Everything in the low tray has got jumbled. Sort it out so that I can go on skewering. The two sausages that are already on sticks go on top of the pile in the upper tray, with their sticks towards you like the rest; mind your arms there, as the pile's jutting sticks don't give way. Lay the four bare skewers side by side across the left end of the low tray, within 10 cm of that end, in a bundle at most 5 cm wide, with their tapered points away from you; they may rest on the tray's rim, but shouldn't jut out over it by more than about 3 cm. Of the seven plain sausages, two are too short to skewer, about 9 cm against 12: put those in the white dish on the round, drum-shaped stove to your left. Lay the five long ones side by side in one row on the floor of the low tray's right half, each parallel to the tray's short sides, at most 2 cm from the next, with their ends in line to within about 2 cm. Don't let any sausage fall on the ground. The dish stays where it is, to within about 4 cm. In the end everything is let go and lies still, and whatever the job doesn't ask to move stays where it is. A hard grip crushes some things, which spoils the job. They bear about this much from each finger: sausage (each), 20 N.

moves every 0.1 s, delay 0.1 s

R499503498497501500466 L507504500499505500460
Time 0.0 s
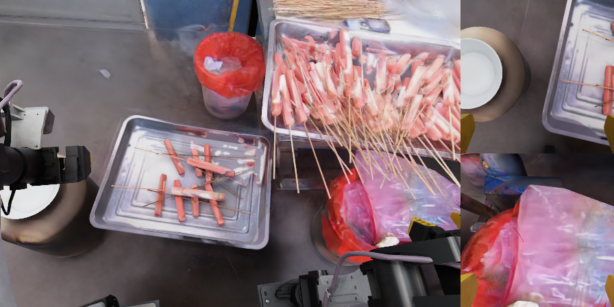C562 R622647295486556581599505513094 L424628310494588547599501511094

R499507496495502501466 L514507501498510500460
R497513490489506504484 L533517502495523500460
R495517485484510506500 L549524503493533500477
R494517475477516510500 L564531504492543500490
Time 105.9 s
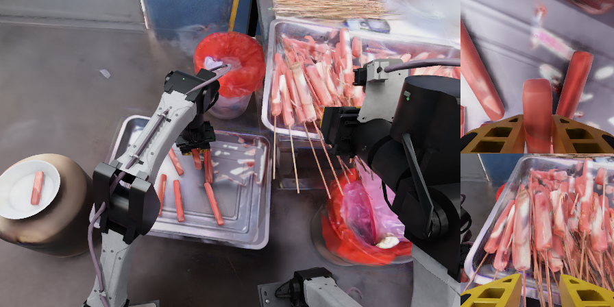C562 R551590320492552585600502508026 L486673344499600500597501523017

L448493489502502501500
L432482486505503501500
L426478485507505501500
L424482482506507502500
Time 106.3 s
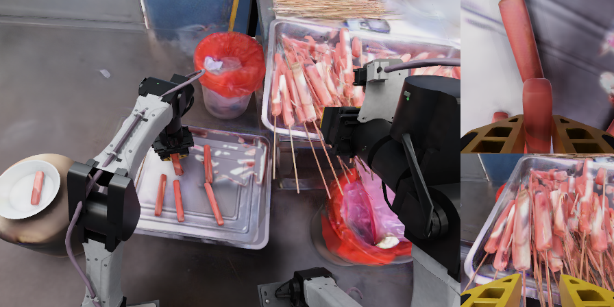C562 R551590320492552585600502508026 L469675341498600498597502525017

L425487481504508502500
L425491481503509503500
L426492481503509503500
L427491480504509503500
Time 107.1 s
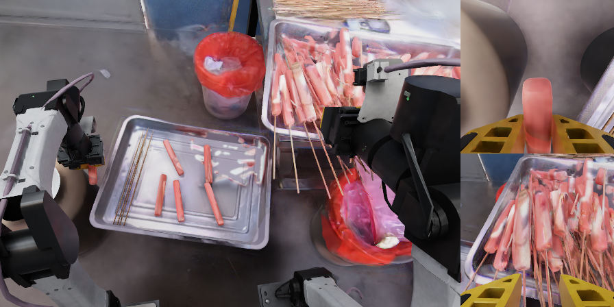C562 R551590320492552585600502508026 L421670331496600504597503523017

L430493480503511503500
L431493482504511503500
L431493487504511503500
L443503492504510502500
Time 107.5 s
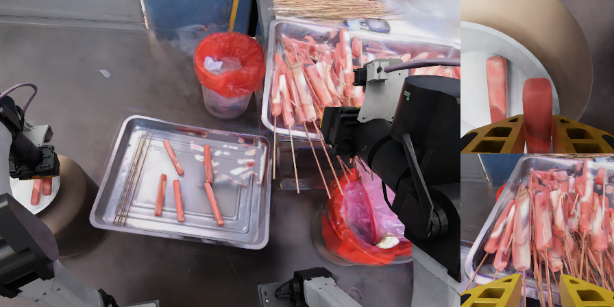C562 R551590320492552585600502508026 L393669322493600506598506520017

L455513494502510501500
L475522498502509500500
L487525502503507500500
L499524501502506499500
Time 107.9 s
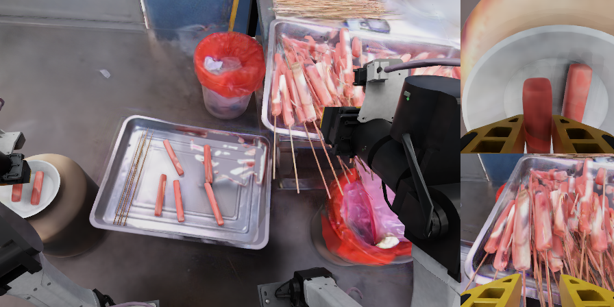C562 R551590320492552585600502508026 L378673320489599509598509515017

L506525496499504496500
L505519497499503496500
L505515498500502497500
L505512498501502497500
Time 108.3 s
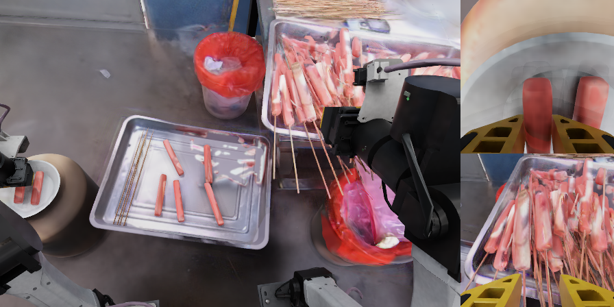C562 R551590320492552585600502508026 L377678320489599509599510513017

L505509497500502497500
L505507498501502497500
L505506498501501497500
L505506498501501497500
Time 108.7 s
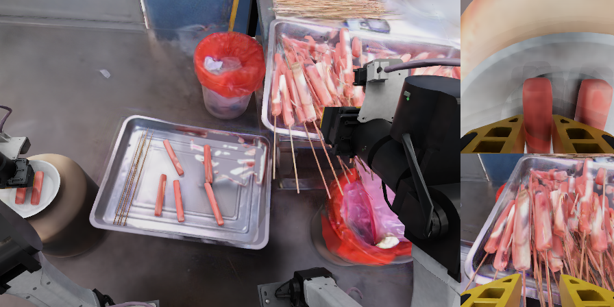C562 R551590320492552585600502508026 L377679320489599509599510512017

L504504498
L502501499
hold
hold
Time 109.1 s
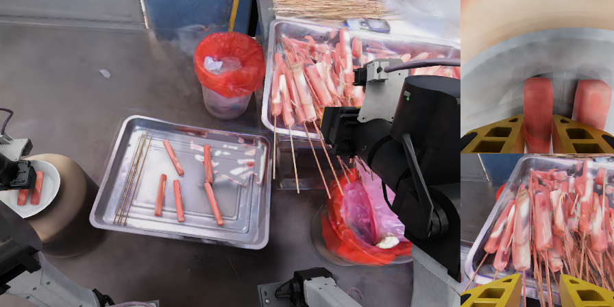C562 R551590320492552585600502508026 L378680320491599509599508512017

hold
hold
hold
L501499499499500500510
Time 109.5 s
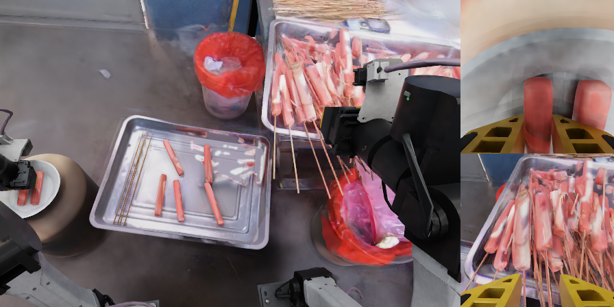C562 R551590320492552585600502508026 L378681320492599510599507512016

L501499499499500500510
L502495500500500500505
L502490501
L502480501
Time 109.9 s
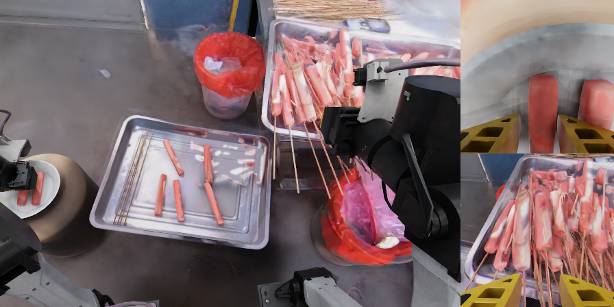C562 R551590320492552585600502508026 L378681319492599509599507512026

L501468504
L508461510503501503500
L515458516506501504500
L536465518507501504506
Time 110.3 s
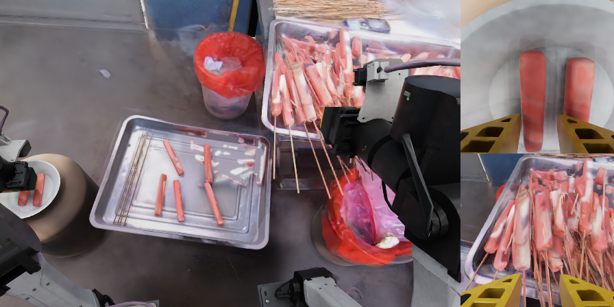C562 R551590320492552585600502508026 L381676317496600505599504511026

L551472520508500504506
L564482518508499503500
L569491516506497501500
L570495514505496500500
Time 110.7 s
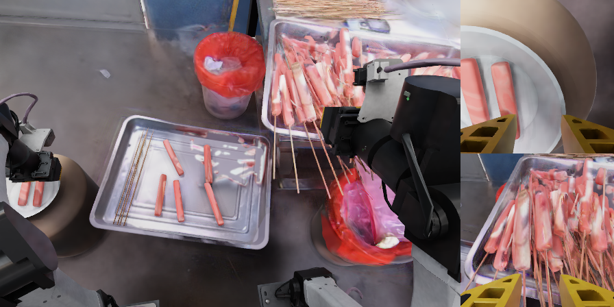C562 R551590320492552585600502508026 L399669321494599511600505507031

L570495514505495500500
L569494514506494500500
L569494514506494501500
L568494514506493501500
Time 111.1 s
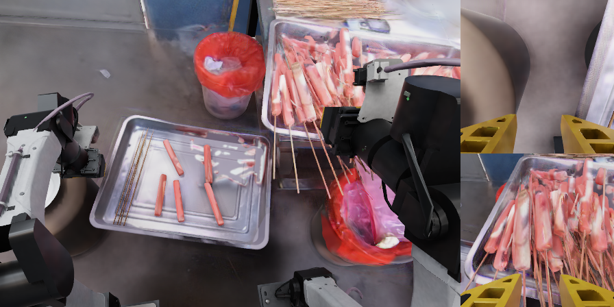C562 R551590320492552585600502508026 L422670325496599513600503504031

L567495514506493501500
L566495514506492502500
L565495514506492502500
L566495516506492502500
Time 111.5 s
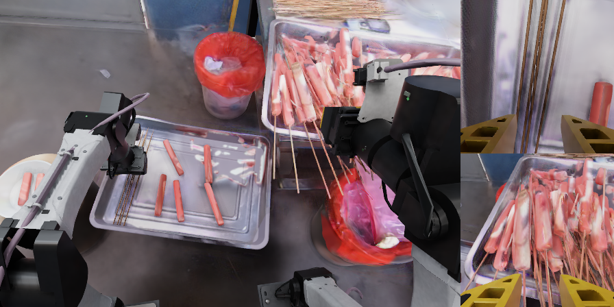C562 R551590320492552585600502508026 L450670328499599516600501503031

L566496521507492502500
L568496524507493502500
L569496524508493501500
L564495523508493501500
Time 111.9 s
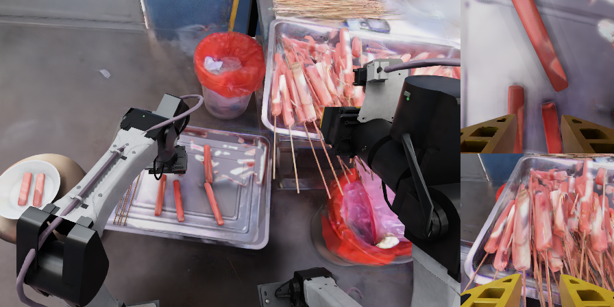C562 R551590320492552585600502508026 L474670331499598519600500503031

L559496521507493501500
L543496518506493502500
L530496516506494502500
L514496513505495503500
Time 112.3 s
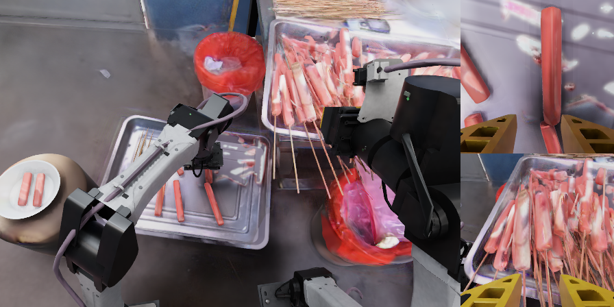C562 R551590320492552585600502508026 L492670335500598522600499505031

L506495512505496503500
L503496511504497503500
L503497510504497503500
L503497510504498503500
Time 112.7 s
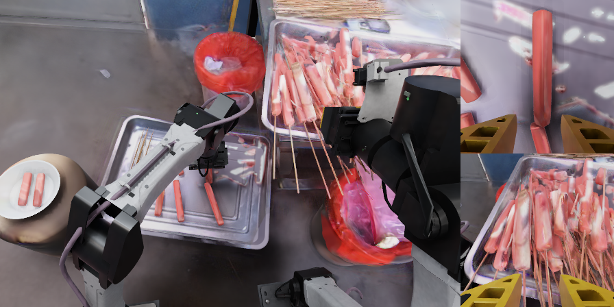C562 R551590320492552585600502508026 L495670335499597522600499508031

L503497510504498503500
L502498508503499502500
L501498505
L500499503
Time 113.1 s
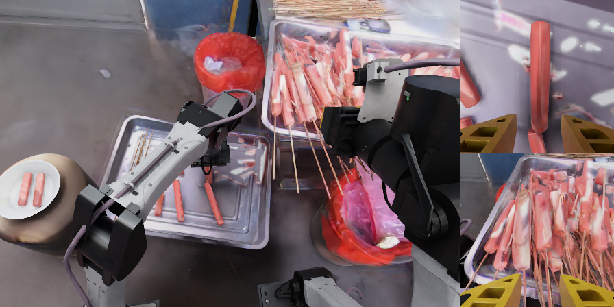C562 R551590320492552585600502508026 L496670337497597525600501509031

hold
hold
hold
hold
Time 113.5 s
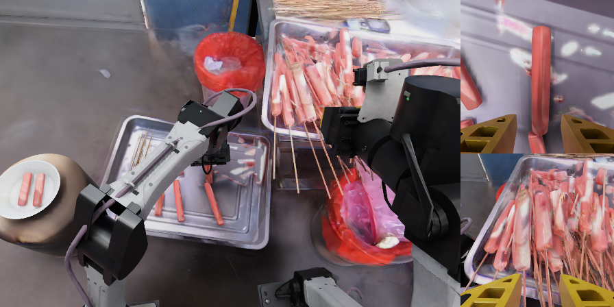C562 R551590320492552585600502508026 L495669338496597526600501510031

L501505500
L501510502
L501521504
L499531504
L496539501497500502500
L494540500496500502500
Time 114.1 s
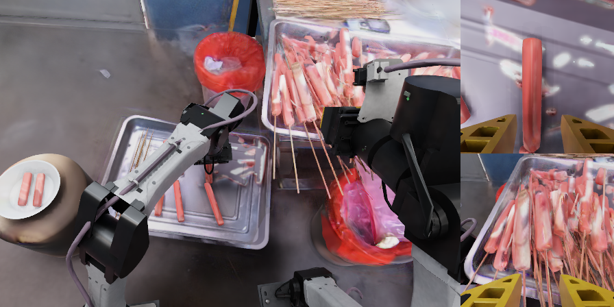C562 R551590320492552585600502508026 L497673341498596529600499509031

L493532500496500502500
L493524498497501502500
L494517497
L493514497
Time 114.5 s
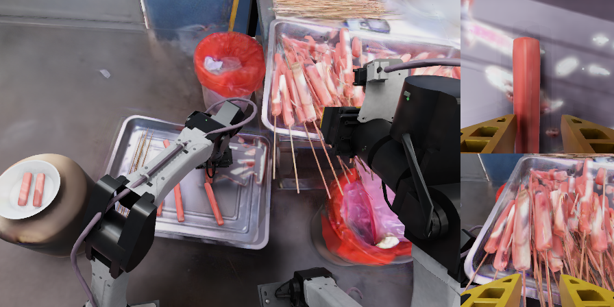C562 R551590320492552585600502508026 L498681342497596528600500509031

L493512497
L493512496497501501500
L493512496497501501500
L493512496497500501500
L493512496497500501500
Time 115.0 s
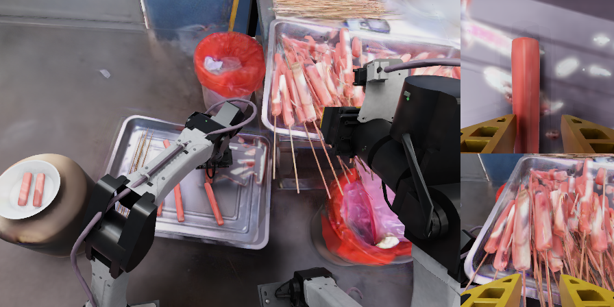C562 R551590320492552585600502508026 L498681342497596528600500509031

L494511496
L496508496497501500483
L500502498499501499483
L501498501500500499492
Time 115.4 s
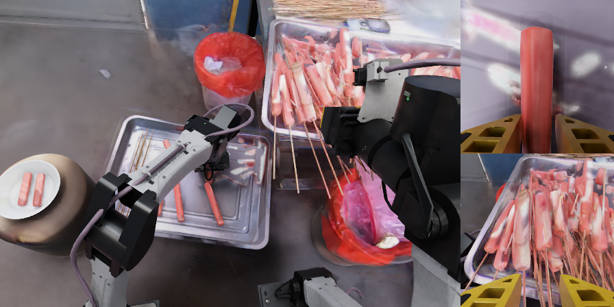C562 R551590320492552585600502508026 L496685341496597525600502509020

L501497501
L501497501
L501497501
L501497501501500499507
L501497501
L501497501
L501497501
L501497501
L501497501
L501497501
L501497501
L500497501
L501497501
L500497501
L500498501
L500498500
L500498500
L500498500
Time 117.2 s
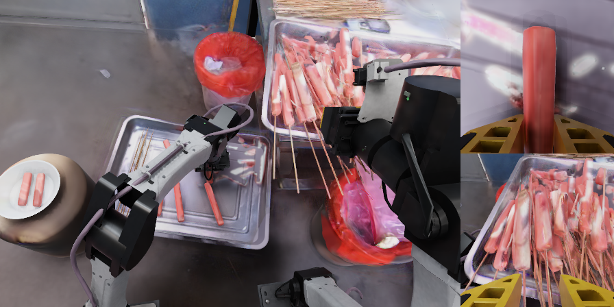C562 R551590320492552585600502508026 L496685341497597525600501509018

L499498500
L499498500
L499498500
L499498500
L499498500
L499498500
L499494500
L499490500
L501480499
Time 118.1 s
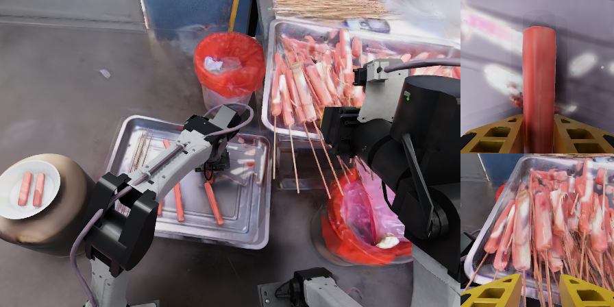C562 R551590320492552585600502508026 L496684341497597525600501509018

L504470501501501499500
L517466494502504492500
L528468486503508487500
L542478469500513480500
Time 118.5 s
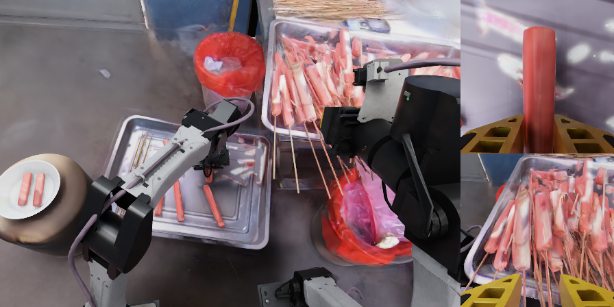C562 R551590320492552585600502508026 L496677339499597524600499508018

L554492455496517477500
L552512452492518480500
L544523457490515483500
L529530470491510490500
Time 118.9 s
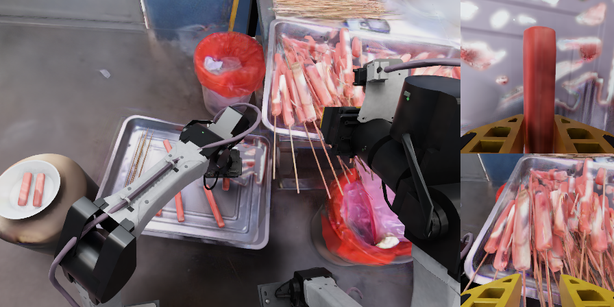C562 R551590320492552585600502508026 L510672330523594526597478494018

L518531480493506495500
L513524488496504497500
L509522490496503499500
L506518490496502500500
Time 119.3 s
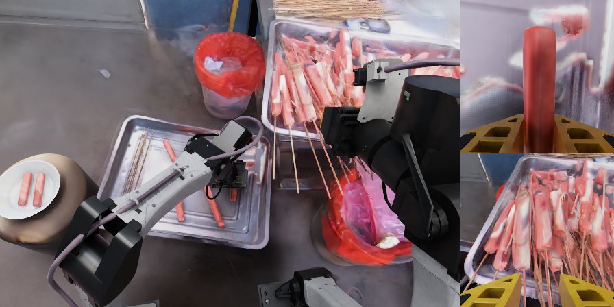C562 R551590320492552585600502508026 L515678326531593522595471489017

L506516491496502500500
L505515491496502501500
L506513491496502500500
L506513491496502500500
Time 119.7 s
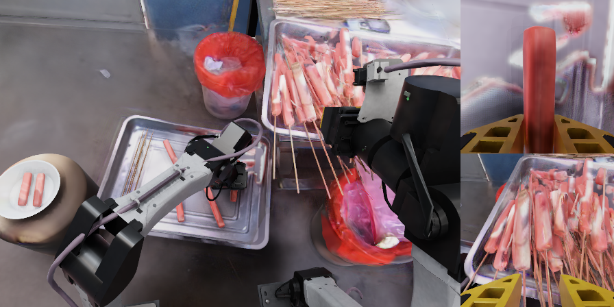C562 R551590320492552585600502508026 L515679326531592522595471489017

L506513491496502500500
L504512493496501501500
L502511496497501501500
L501509498
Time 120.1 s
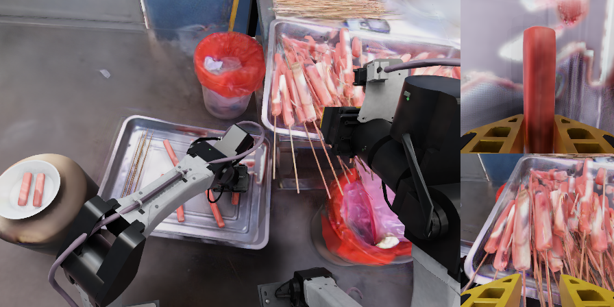C562 R551590320492552585600502508026 L516680324532593520595470488017

L500506499
L500503500
hold
hold
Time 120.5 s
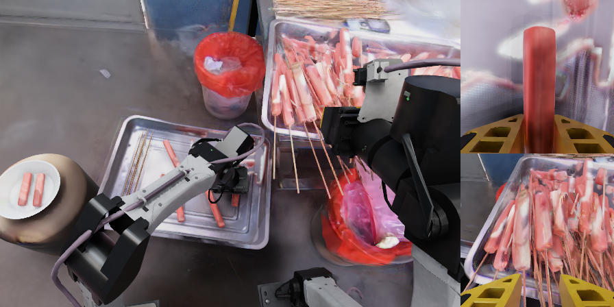C562 R551590320492552585600502508026 L516682324531593518595470488017

L500500500500500500514
L500500500500500500508
L500497499
L500493499
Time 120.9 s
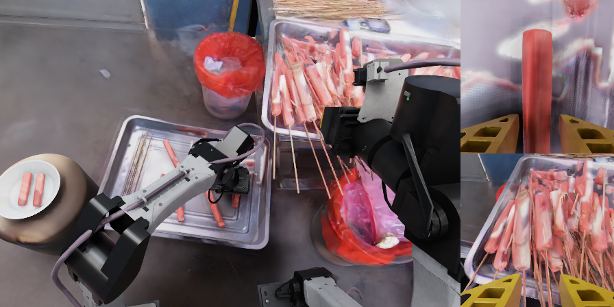C562 R551590320492552585600502508026 L517682324531593518595470488027

L499485497
L499476496
L495466497502499500500
L491456500504499499500
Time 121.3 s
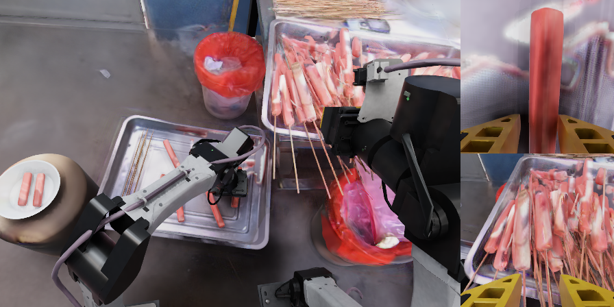C562 R551590320492552585600502508026 L515683321528595513596473489026

L474455500507497501506
L459456502509497503506
L440464501509496507500
L424478499507495512500
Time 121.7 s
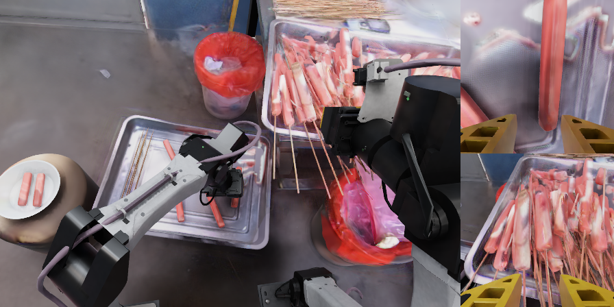C562 R551590320492552585600502508026 L508674318526595514596475490031

L418486497506495515500
L417488496506496516500
L423487497506498515500
L428486497505499515500
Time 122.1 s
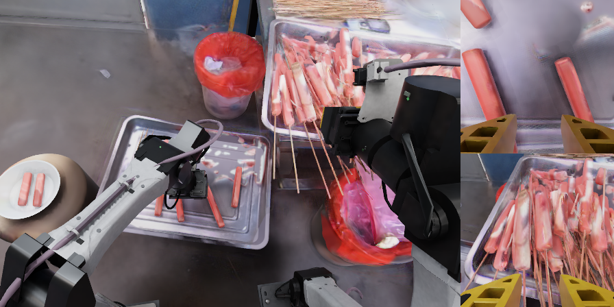C562 R551590320492552585600502508026 L484671315513598516599487497031

L444488497505500512500
L457490498504500510500
L473491498504501507500
L483492499503501505500
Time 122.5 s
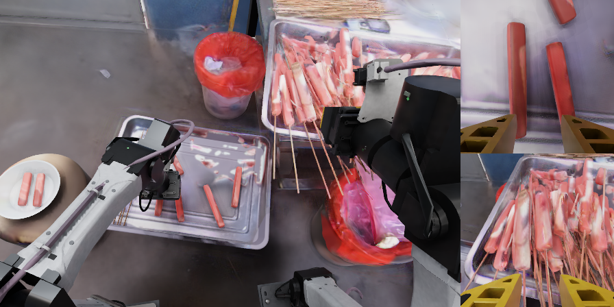C562 R551590320492552585600502508026 L469670314504598518600496499031

L488492499503501504500
L489492499503500504500
L489492499503499503500
L489492499503499503500
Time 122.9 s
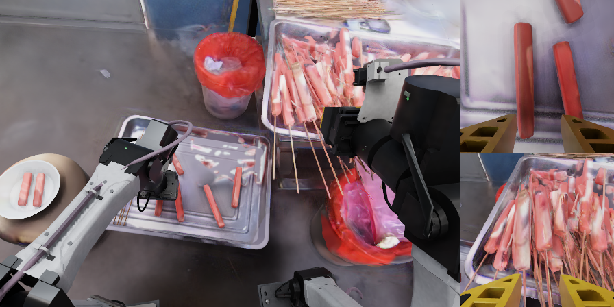C562 R551590320492552585600502508026 L468670314503598518600498497031

L491493499502499502500
L494496500
L497499500
hold
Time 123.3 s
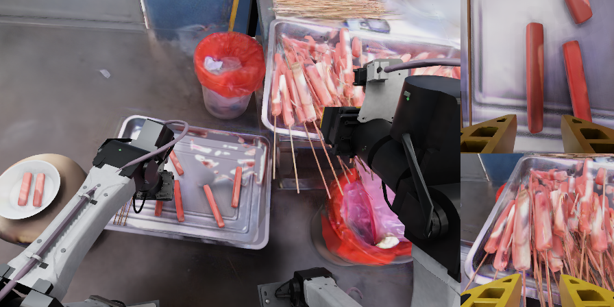C562 R551590320492552585600502508026 L466668313500598520600500498031

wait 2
L500504501
L499509502
L499519505
L499528507
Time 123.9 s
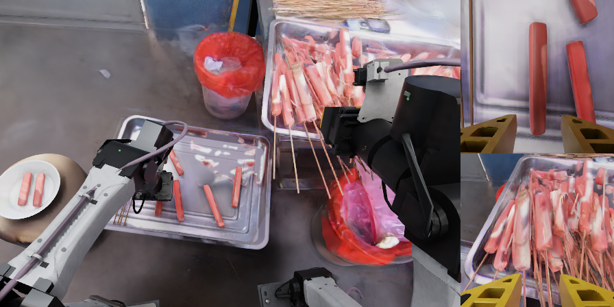C562 R551590320492552585600502508026 L465670314500598520600500498031

L500532506
L500534504498500501500
L501529503497500501500
L501523502497500501500
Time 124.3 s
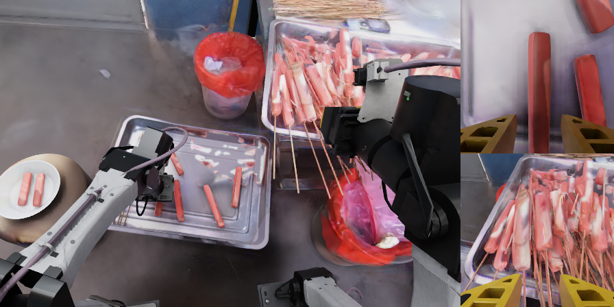C562 R551590320492552585600502508026 L465678316500597522600500498031

L501516502
L500513502
L500510501
L500509501
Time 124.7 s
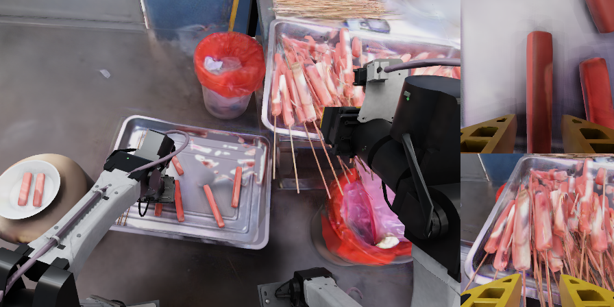C562 R551590320492552585600502508026 L465680316500598522600500498031

L501509501
L501509501
L501509501
L500507500
L501504500499500500483
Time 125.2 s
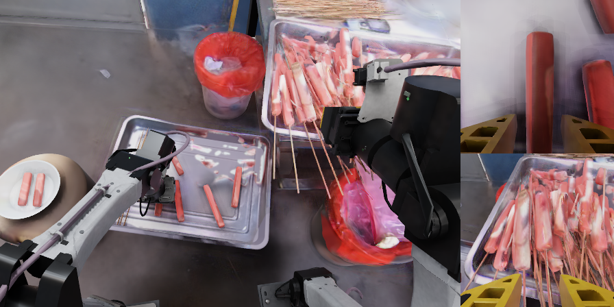C562 R551590320492552585600502508026 L465682316500598520600501498031

L501501500500500500483
L501500500500500500492
hold
hold
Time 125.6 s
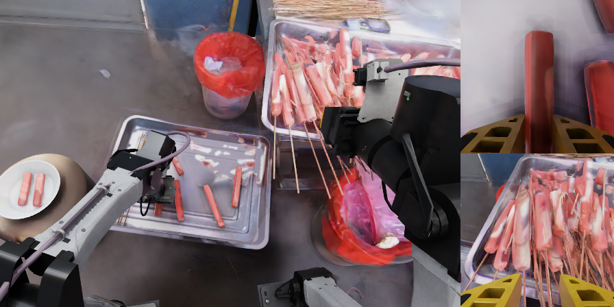C562 R551590320492552585600502508026 L465683316500598520600501498017

hold
L500496500
L500493500
L501484501
L503474502
L515468507503501496500
L527466514506501493500
L547472515505503489500
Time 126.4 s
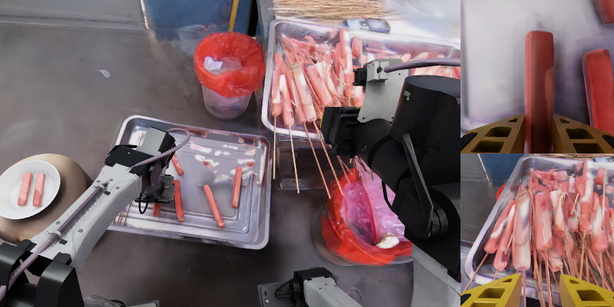C562 R551590320492552585600502508026 L465678316499598517600501498017

L563480514503504485500
L575488513501504482500
L580490513501504480500
L579491512501503480500
